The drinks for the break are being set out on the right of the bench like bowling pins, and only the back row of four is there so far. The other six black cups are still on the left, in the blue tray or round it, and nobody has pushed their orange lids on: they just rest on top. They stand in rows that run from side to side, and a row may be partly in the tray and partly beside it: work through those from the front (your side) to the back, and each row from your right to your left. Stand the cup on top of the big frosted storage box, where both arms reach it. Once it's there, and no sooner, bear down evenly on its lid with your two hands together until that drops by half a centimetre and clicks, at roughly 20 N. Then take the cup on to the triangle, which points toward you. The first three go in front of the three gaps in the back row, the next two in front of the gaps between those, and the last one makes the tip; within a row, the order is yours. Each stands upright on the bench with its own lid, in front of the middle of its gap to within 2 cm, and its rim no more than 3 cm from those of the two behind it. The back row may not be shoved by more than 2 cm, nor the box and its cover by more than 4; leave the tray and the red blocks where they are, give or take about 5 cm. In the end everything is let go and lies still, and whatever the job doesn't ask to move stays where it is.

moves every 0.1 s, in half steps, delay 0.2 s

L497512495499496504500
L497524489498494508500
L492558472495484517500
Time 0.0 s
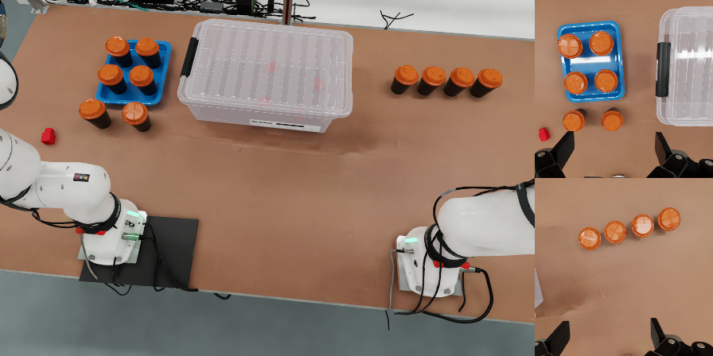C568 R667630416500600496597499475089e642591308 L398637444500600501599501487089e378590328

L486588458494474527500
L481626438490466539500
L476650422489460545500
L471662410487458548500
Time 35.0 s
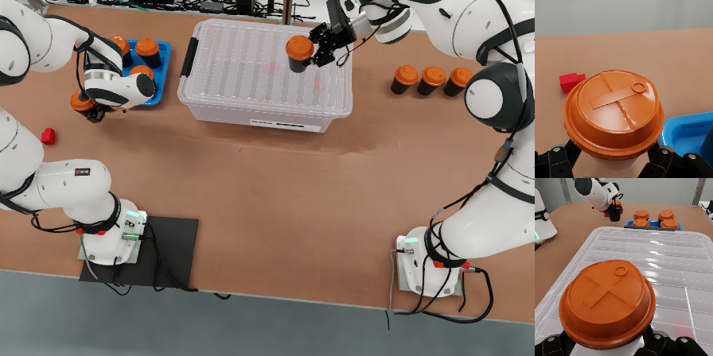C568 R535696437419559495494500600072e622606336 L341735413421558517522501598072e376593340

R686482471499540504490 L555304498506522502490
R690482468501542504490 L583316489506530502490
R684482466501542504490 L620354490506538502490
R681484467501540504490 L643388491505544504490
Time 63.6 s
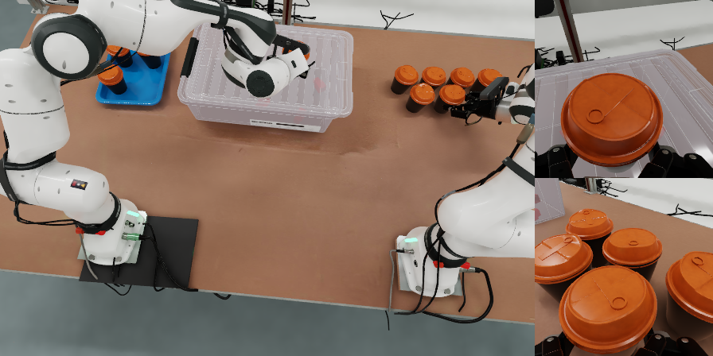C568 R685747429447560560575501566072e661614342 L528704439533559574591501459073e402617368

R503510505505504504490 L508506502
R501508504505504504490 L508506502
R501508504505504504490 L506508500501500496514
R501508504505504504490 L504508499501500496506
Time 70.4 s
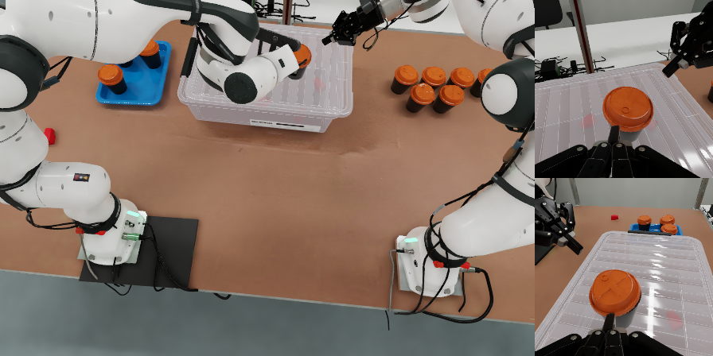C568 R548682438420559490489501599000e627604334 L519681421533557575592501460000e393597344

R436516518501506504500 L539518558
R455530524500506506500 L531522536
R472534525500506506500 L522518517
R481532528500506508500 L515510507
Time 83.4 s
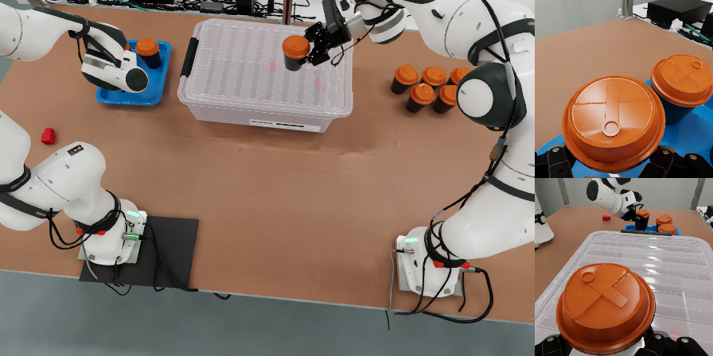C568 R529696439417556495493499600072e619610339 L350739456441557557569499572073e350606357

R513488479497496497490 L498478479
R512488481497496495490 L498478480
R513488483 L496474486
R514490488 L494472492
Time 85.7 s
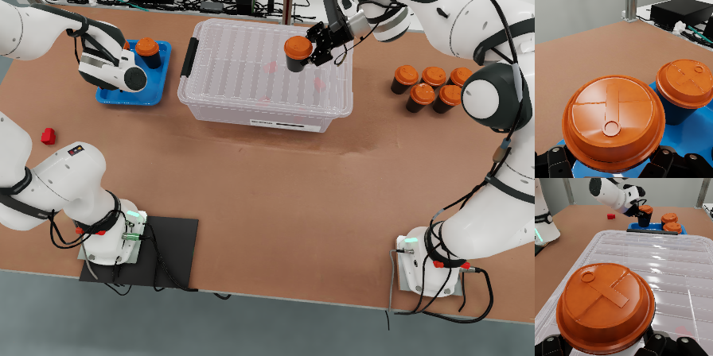C568 R531694436419558492491501600072e620608337 L350736453440558556568500573073e354602354

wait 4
R513502500500502500490 L500484500
R526502497500504500490 L500470500
R567500493499510502490 L502434499
R604500488499514502490 L503398497
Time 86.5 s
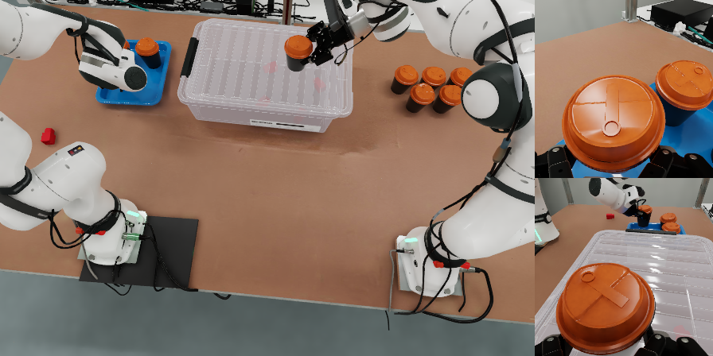C568 R531694437419558493491500600072e621608337 L350736453440558556568500573073e355602353

R647494478499522502490 L512358495499506502490
R672486469501526504490 L517330491501510504490
R686480460500530506490 L536324484500516506490
R687480454500530506490 L554330474501518511490
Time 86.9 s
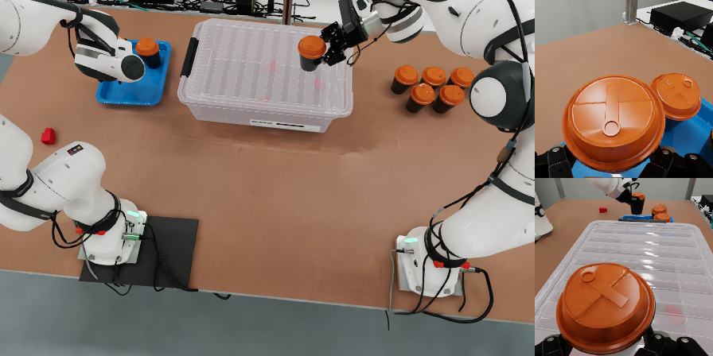C568 R546697439420560498498500600072e624605335 L353726455441560555567497574073e361598347

R684482451500530508490 L580356464500524513490
R678484451500530508490 L601380457500526513490
R673484452500528508490 L624414456501530511490
R670484455500528508490 L637436460501532511490
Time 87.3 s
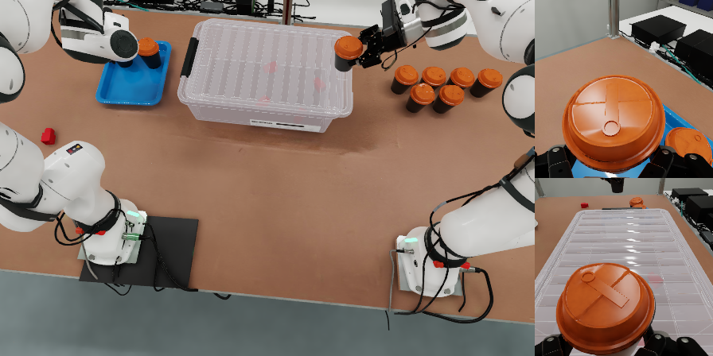C568 R576696437421560511513499599072e632598326 L364703456447560560573496568073e380590329

R668482457500528508490 L647460463502534509490
R667482459502528509490 L650478466500536508490
R667482459502526509490 L654490469498536506490
R667484459502526509490 L655496472498536506490
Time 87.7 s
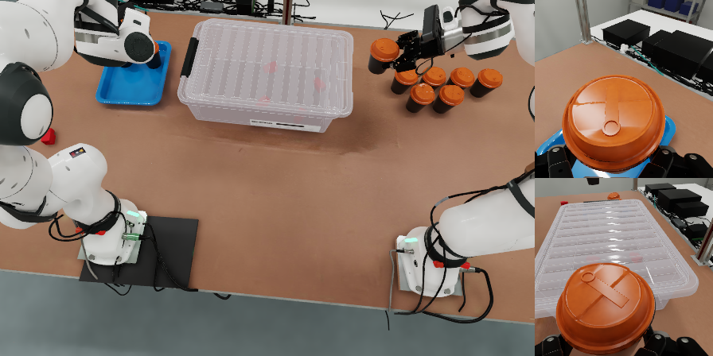C568 R605696435423560523528499596072e639594318 L387694453456558569583497555073e394590316

R667486461500526506490 L656496476498536506490
R667488461500524506490 L658492481498538506490
R666488462501524504490 L663490487501538504490
R665488464501524504490 L666492492499538504490
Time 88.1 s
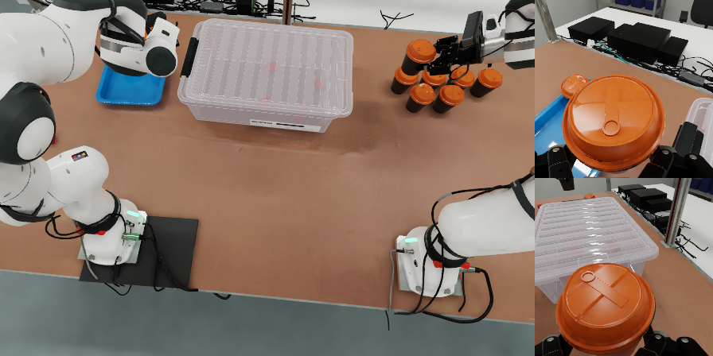C568 R634695432427559535542499591072e644593314 L413695449469558575592498540073e396591312

R667488467501524504490 L669498495499538504490e470494558
R666488471501524504490 L670502497497540503490
R668492478501522504490 L673506500495540503490
R670500483501522502490 L675510503494540500490
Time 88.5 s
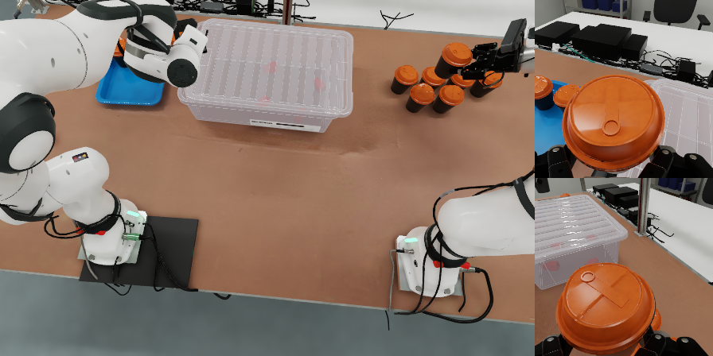C568 R662694428433558545556499583072e649593312 L438693445482556581597499523073e397591313

R669522488499520502490 L677510503494540498490
R667542494499520504490 L681514503492540498490
R652574500499518504490 L683518503490540497490
R639596509501518504490 L684520501490540499490e474566674
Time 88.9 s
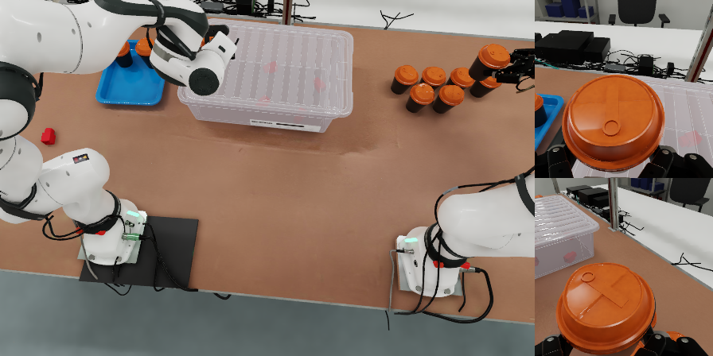C568 R688693424440558555567498574072e654594314 L463692443496554584600501505073e390591328

R610622517500514506490 L683520503491540502490e502574651
R588638520502512507490 L682516505495540503490
R558648524502508507490 L679510504499540504490
R538652526505506506490 L674504505499540502490
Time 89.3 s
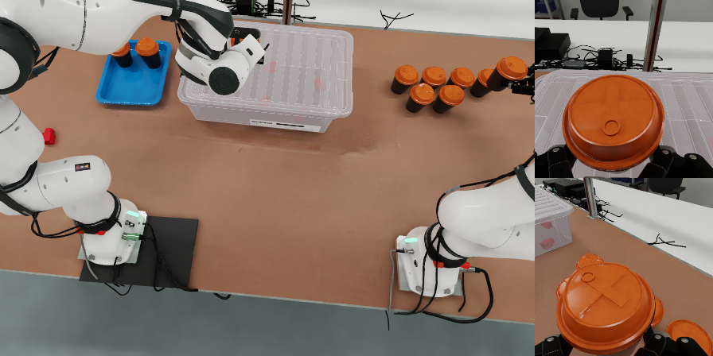C568 R709706422447560560574499567072e662601323 L490693440512557581599499487073e385598350

R519646529505502506490e561584567 L657506506501536502490
R506640529505502506490e558582557 L641506509501532502490
R501618530505502504490 L613516513501526502490
R500598529507504504490 L592524513504522501490
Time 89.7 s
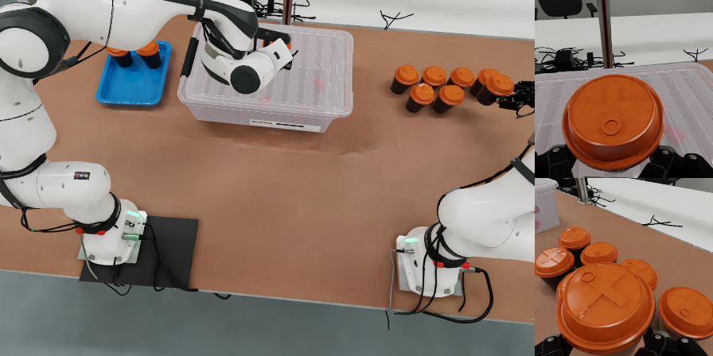C568 R714725423447560560576500566072e669611334 L512695438524558578596499471073e391607362

R500576529507504504490 L564534515504516501490
R498560527507504504490 L544540513504514501490
R502544521507504504490 L527532514504510501490
R505532518507506504490 L517520513506508502490
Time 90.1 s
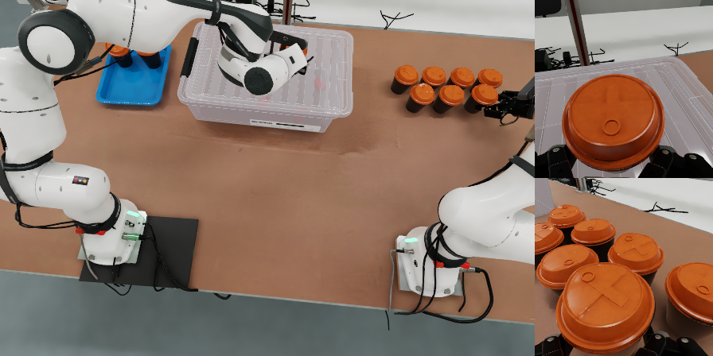C568 R713743426447560560575501566072e674620341 L527700438531559574593498462073e398616370

R506524514507506504490 L513508512506506500490
R507520512507506504490 L510508509504506499490
R505514510507506504490 L508508509504506499490
R505510510507506504490 L508508509
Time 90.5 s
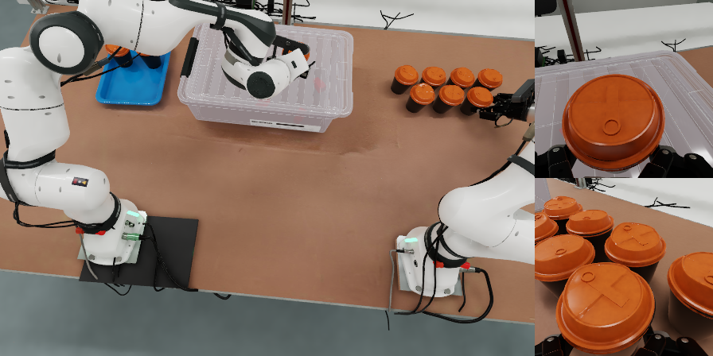C568 R712748427447560560575501566072e675624343 L528704438532559574592499461073e400619372

R505508512505504504490 L506508508
R503508511505504504490 L506508506e503506503
R503508511505504504490 L506508506
R504508507505504504490 L506508506
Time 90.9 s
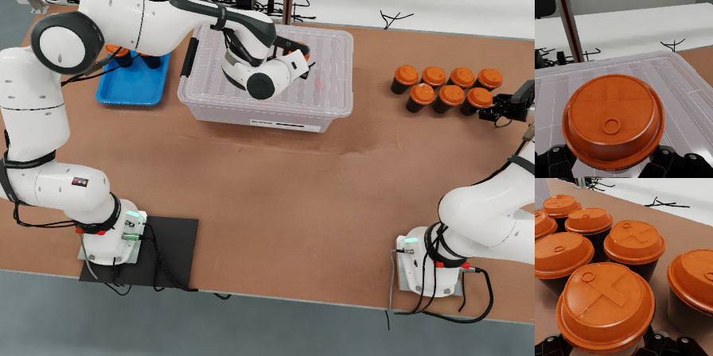C568 R713749427447560560575501566072e675624343 L529704438533558575592500460073e400619372

R503508503503504503514 L505508506501502498514
R502506501502502501507 L503508503498502499506
R500506500500500500517 L502508501498502499516
R498506499500500500514 L502506501498502499511
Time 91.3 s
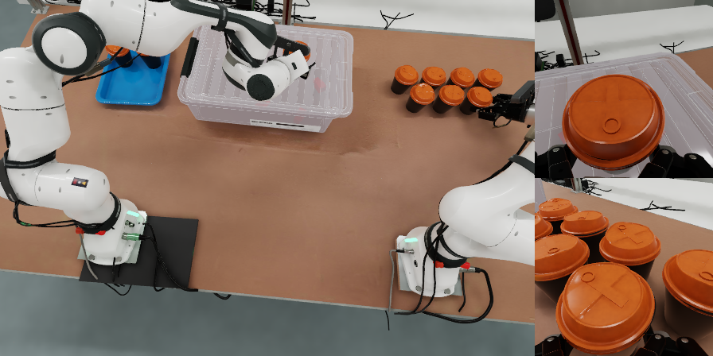C568 R713749428447557562576500565074e677625343 L529704439533557575591501459075e400620372

R499502502500500500507 L504492499501502498508
L506482500
R499494502 L504478501
R498494501 L502482499
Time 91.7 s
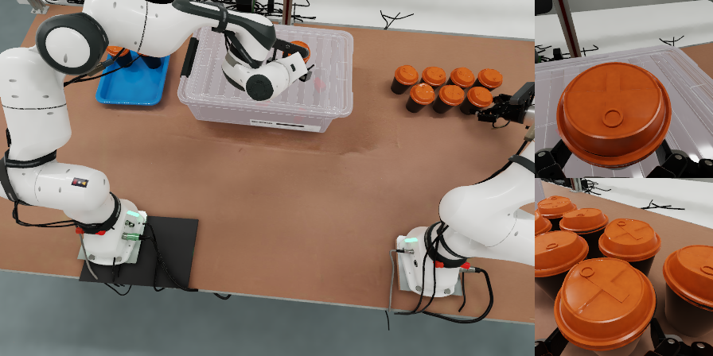C568 R713751428447557563576500564089e677626343 L529708439534558574591500459089e400621373

R498496499 L499486498
R496496499 L497492497
R496496499 L494494500
R496496499 L492496500
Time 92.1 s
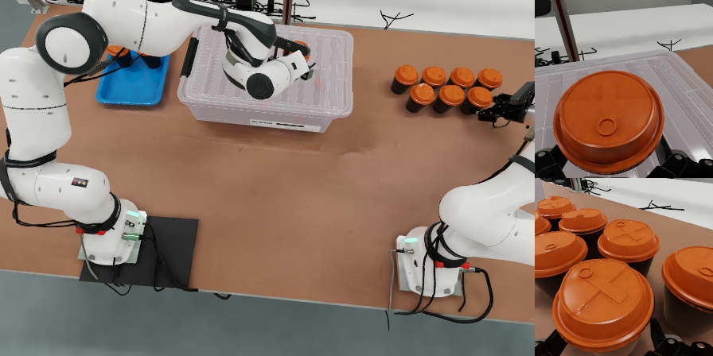C568 R714750428447557563576500565089e677626343 L530706439535558574591499458089e400621373

R496496499 L491496502
R496496499 L492496500
R496496499 L492496500
R496496499 L492498500
R497496497 L492502500
R499496498 L492504500
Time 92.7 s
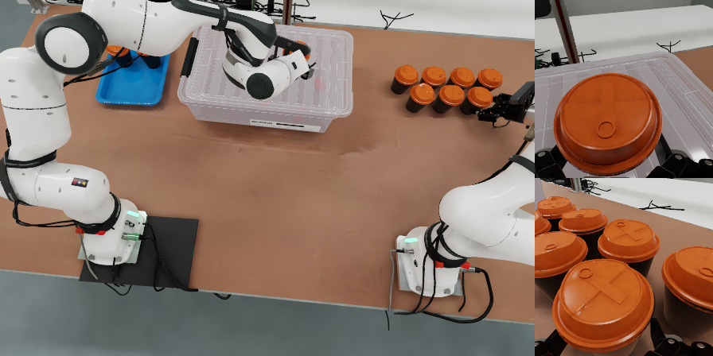C568 R713750429447557563576500565089e677626343 L530705439535557574591499458089e400621373

R499496498 L492504498
R499496498 L494504498
R499496498
R499496498
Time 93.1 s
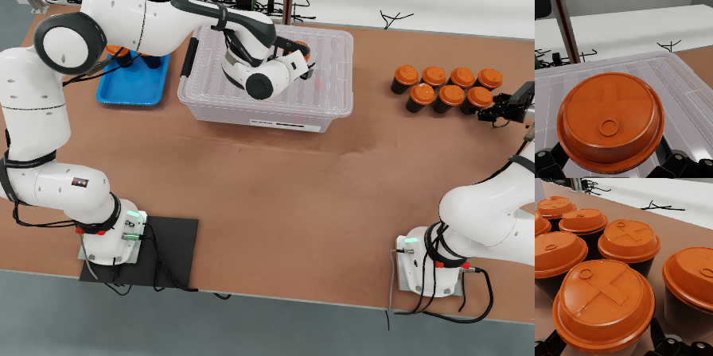C568 R713750429447557563576500565089e677626343 L530705439535557574591500458089e400620373

R499496498
R499498496
R506490487 L497490491
R515480477 L492480479
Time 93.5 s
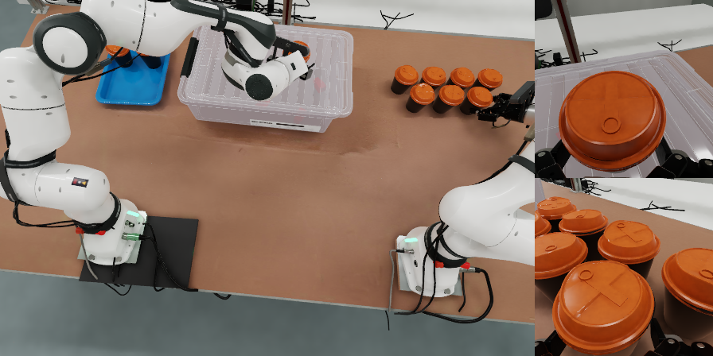C568 R713750429447557563576500565089e677626343 L529706439534557574591500458089e400620372

R528462463 L481466459
R538446449 L472454441
R534416450 L461442428
R527392454 L453436419496494501500
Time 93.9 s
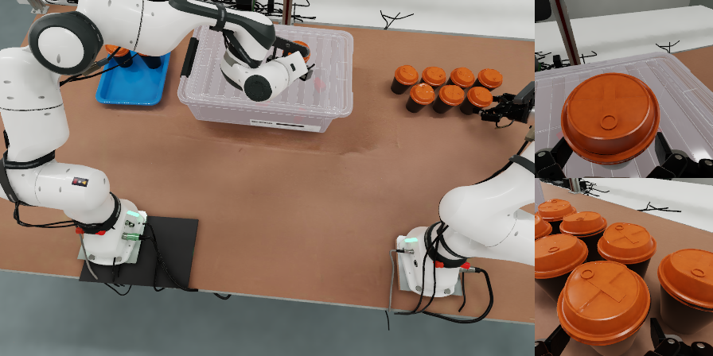C568 R716747427448557564577499564089e677624342 L529703437535556575590500457089e399618370

R512356466 L449430413498494501460
R499332475498494501500 L447426413498494501460
R477318480496492501460 L448426415498496499460
R462316482496490499460 L451428420498496499460
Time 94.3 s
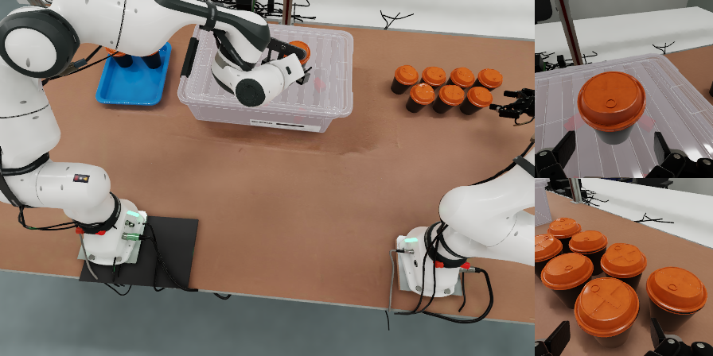C568 R721731422448556564577499563089e675616335 L525694425535557574590500457079e394608362

R429328487494486498460 L462442438499496498460
R405344490494482498460 L472452456499498498460e491448399
R374374495494476498460 L487468475497498495470e499468429
R354398500495474496460 L497476489497498495485
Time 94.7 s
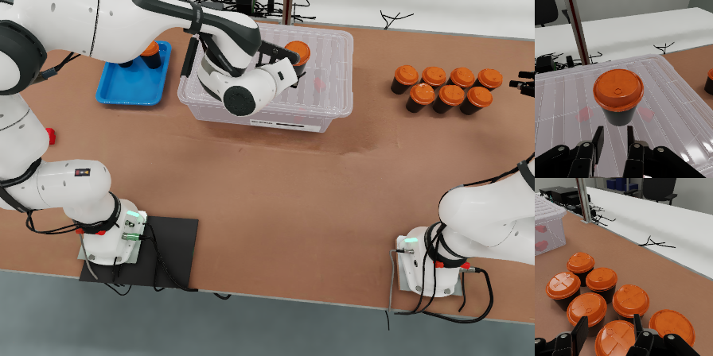C568 R715702422445555562575499567052e667603324 L518686414534557575591502458022e390598349

R336434505495470496466 L506478495495498494495
R324458507495468496483 L512480495494500494500
R321484511495468494491 L516480496492500491500
R324498514494468494500 L518480497494500492500
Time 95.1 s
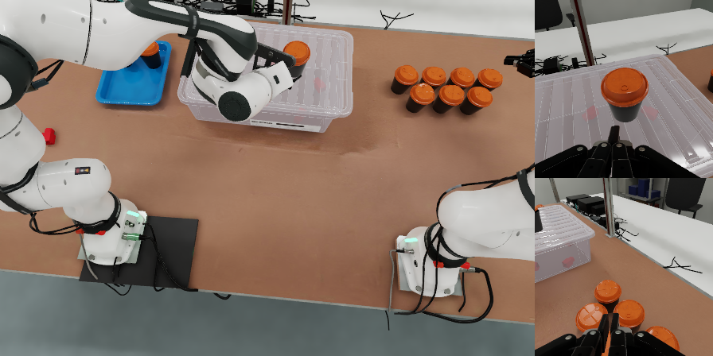C568 R692685424436555554565500576005e657595314 L515685412532556576591504459000e390595342

R328506515494470492500 L515478498495500494500
R332506518497470491500 L515478500
R333504519497470491500 L511482499
R333502519498470491500 L506490500
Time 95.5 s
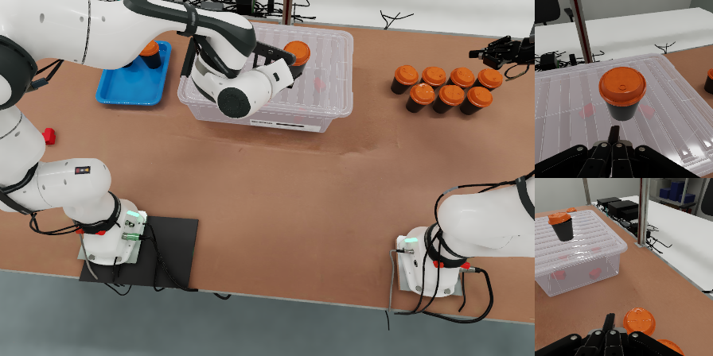C568 R662683427427554542551501586000e650592311 L516684412533558574591500459000e390595342

R335500521498470491500
R336500525498470491500
R334498529500470494500 L498504501
R335496536500470494500 L498504501
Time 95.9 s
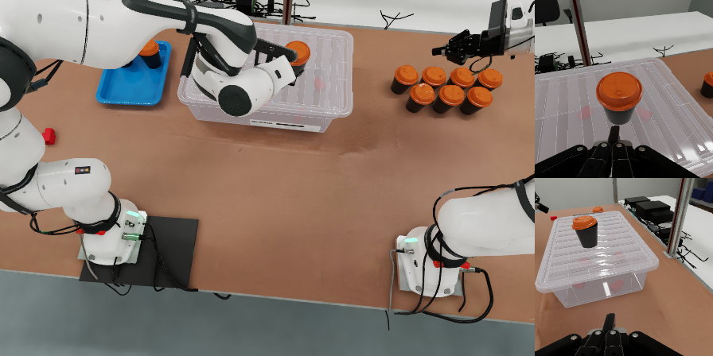C568 R633683430422555529535501594000e645592311 L517681411534557575591499459000e390595341

R335496542500470494500 L499504502
R334498552502470494500
R334506558501470496500
R332512564499470496500
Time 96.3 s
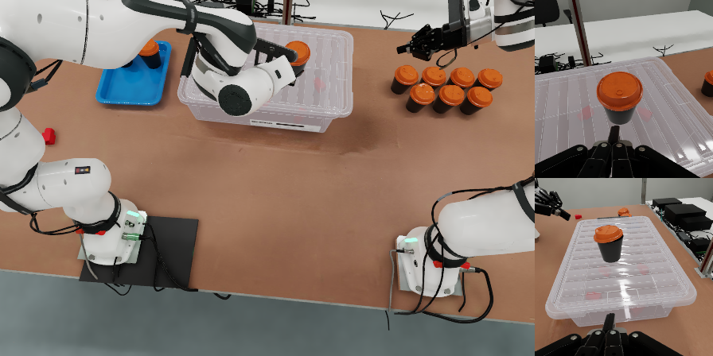C568 R608681430419556517521501598000e641592312 L517682412534557575591500459000e390595341

R338516566499470496500
R344516568499472496500
R368518564501476496500
R392518561501478496500
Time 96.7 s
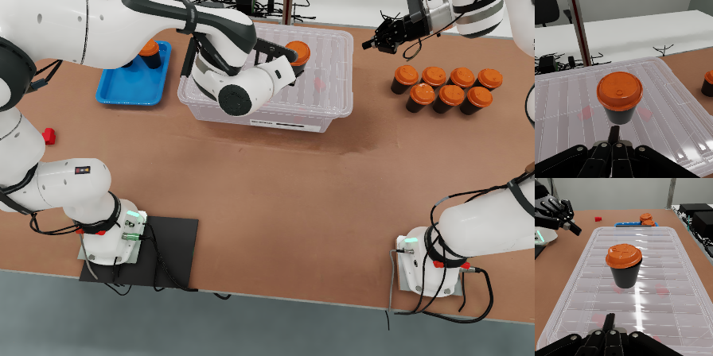C568 R577680432417556503503500600000e636595320 L517682412534557575591500458000e390595341

R427518555502484494500
R454516549500488494500
R481514542500492494500
R495512536499496496500
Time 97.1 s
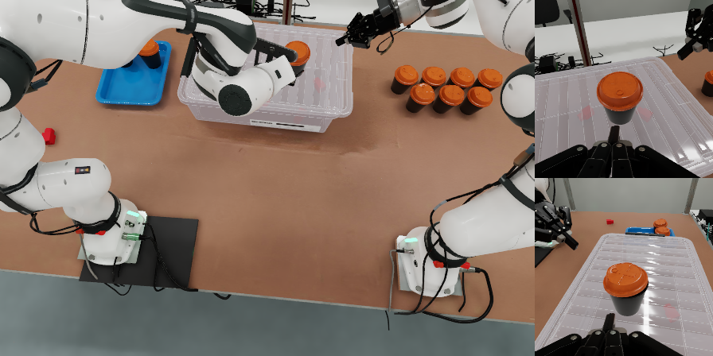C568 R559680436417556495493500600000e631600328 L517682412534557575591500459000e390595341

R503510530
R505510525
R505510525
R505510525
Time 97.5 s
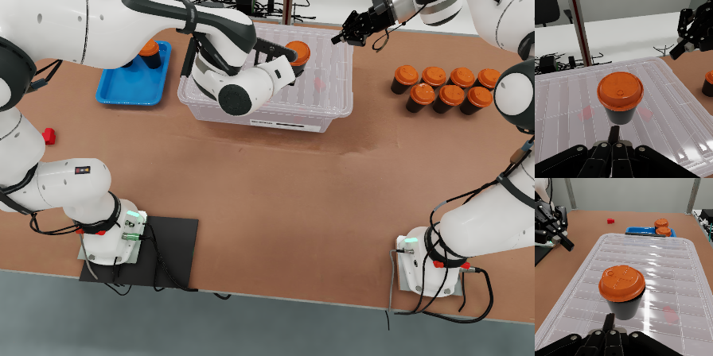C568 R557680438417556494492500600000e630601331 L517682412534557575591500459000e390595341

R503508524
R502502521
R502496515
R502492509
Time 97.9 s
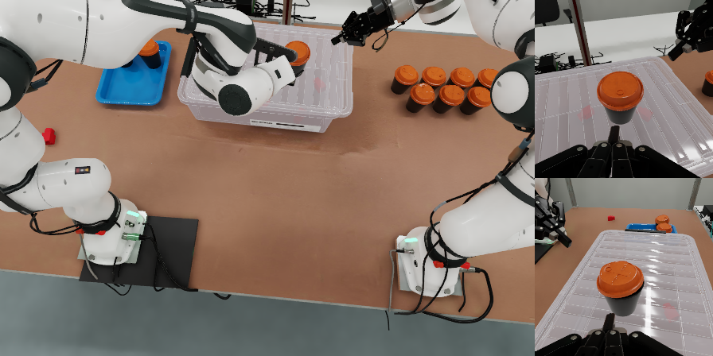C568 R558682439418557493492501600000e630603333 L517682412534558574591500459000e390595341

R500492500
R499494496
R500496494
R500498494
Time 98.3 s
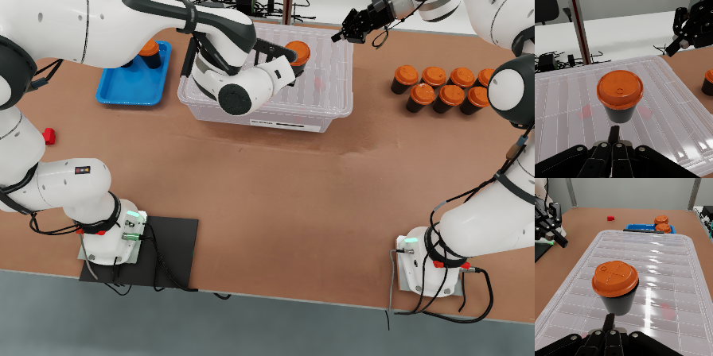C568 R558682442418557492491500600000e630604335 L517682412534558574591500458000e390595342

R502498494
R502498494
R502498494
R502498494
R502498494
R502498494
R502498494
R491500495 L505498512
R480500496 L508498523
R452500500 L518500551
R426502503 L528502573
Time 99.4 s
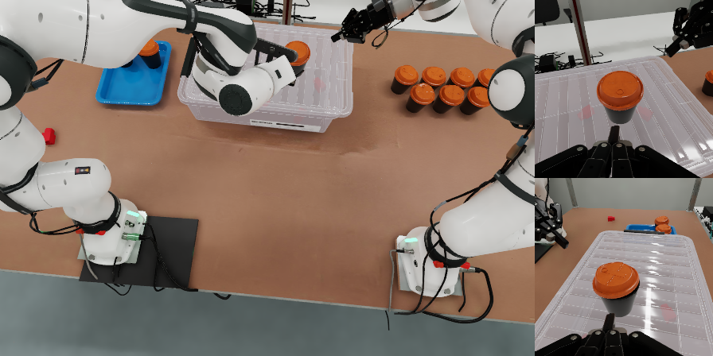C568 R557682441418557492491501600000e630604334 L517682412533558574591500459000e390595342

R403504508 L538504595
R390504513 L543510605
R396506519 L545514599
R406510526 L544516589
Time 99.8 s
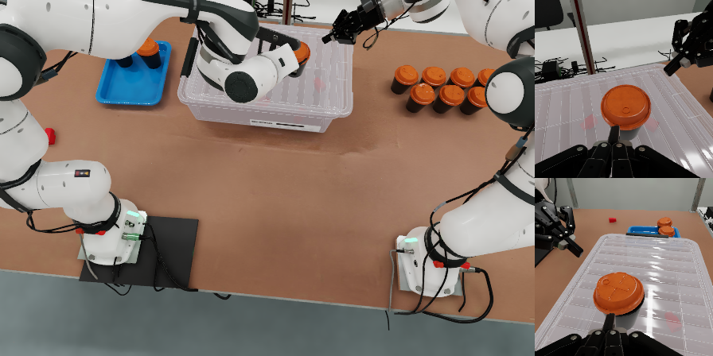C568 R548681439419557491490501600000e628604334 L519681423532557576592502460000e391599349

R432526532 L538522562
R452540534 L530524538
R471542535 L521520519
R479538533 L517510507505502497500
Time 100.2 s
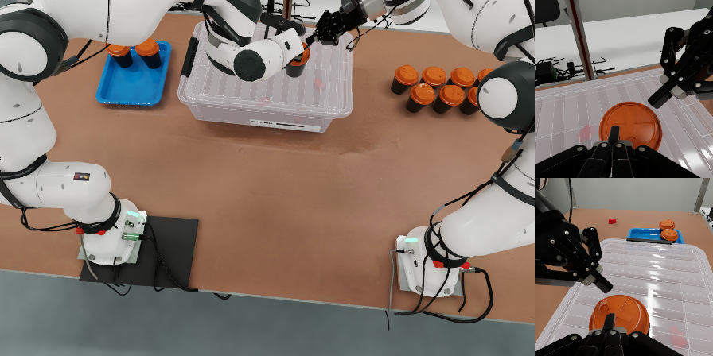C568 R536681438419558492490501600000e624605334 L523685435532559574592500460000e393606361

R482530532 L512502502506502495500
R483526528 L510498501506502495500
R482524526505500506500 L506502500504500495500
R482524524505500506500 L506508500504500495500
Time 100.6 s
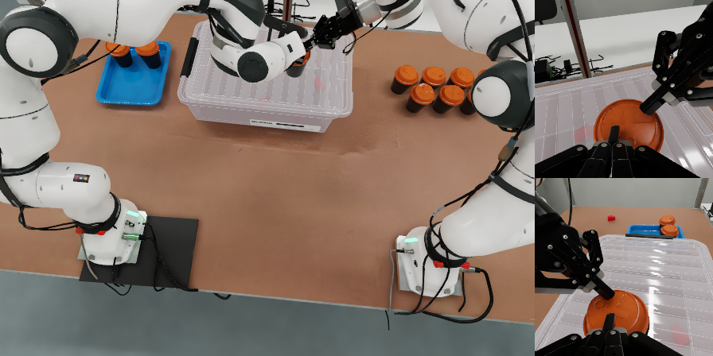C568 R536686438420559491491502600000e624607336 L524688437533559573591501459000e394609364

R482526524505500506500 L507512498502500494500
R482526524505500506500 L507514498502500494500
R482526524505500506500 L505514497500498494500
R482524524505500506500 L505514497500498494500
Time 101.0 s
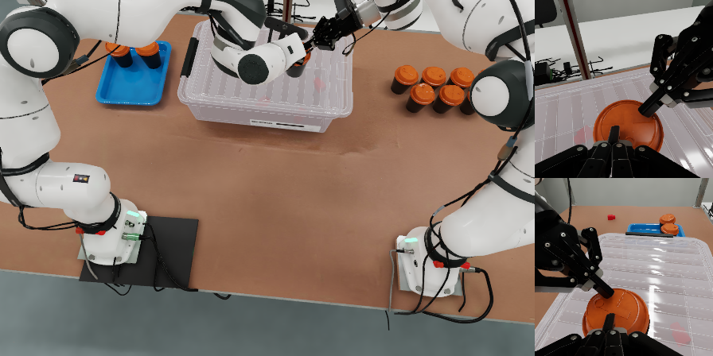C568 R536687438420559491491502600000e623607337 L525689437533558574591502458000e395610364

R482524524505500506500 L505514497500498494500
R482524524505502506500 L505514497500500494500
R483522522 L505514497498500493500
R487520517 L503512497498500493500
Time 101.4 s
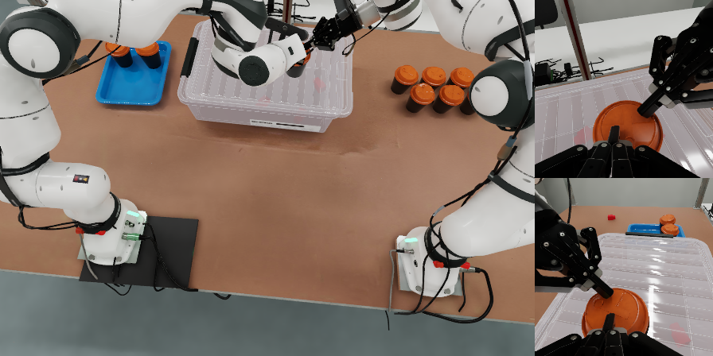C568 R535687439419558491490501600000e623607337 L525689437533558575591503458000e395610364

R489516509 L501514496
R493508504 L501510496
R496506499 L499508496
R499506498 L499508496
